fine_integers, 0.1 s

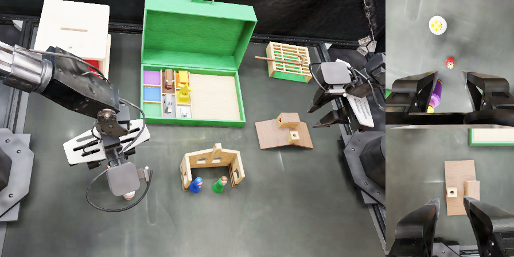R 67 -221 151, 0 34 -94, 100 1 0, 32. L 16 214 52, -3 -2 -100, -34 94 -1, 36. Camera -260 191 700, 46 -21 -86, -10 -98 19
6689,-22109,15109,-20247,-20386,-3544,3184,1554,21372,5201,5404,-30648,227,3602

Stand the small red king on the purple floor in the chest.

6689,-22109,15114,-20248,-20375,-3565,3153,1457,21581,4963,5417,-30644,39,3630
